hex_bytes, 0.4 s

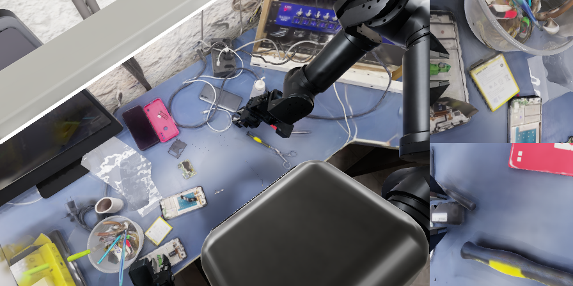R 87 835 329, -40 89 20, -45 0 -89, 33. L -172 826 -156, -18 86 49, 94 0 35, 26. Camera 853, 0 96 27, 100 0 0

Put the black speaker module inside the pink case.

7F18027F17FA7F77F3FFF800800800800800800C39
